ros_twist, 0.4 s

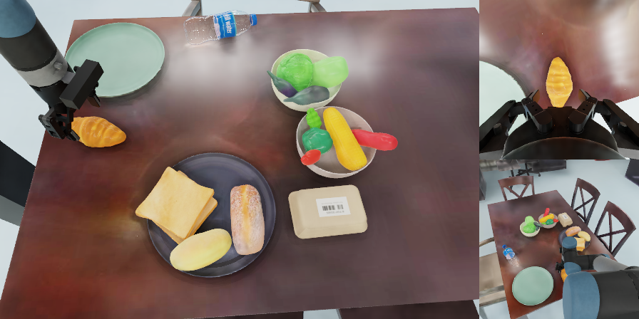R 390 2 60, 0 1 -100, -35 -94 0, 85. Camera 702 -400 630, 4 45 -89, 100 -6 1

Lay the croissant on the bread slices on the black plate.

twist: {linear: {x: 0.000, y: 0.000, z: -0.078}, angular: {x: 0.00, y: 0.00, z: 0.00}}
gripper: {position: 0.085}
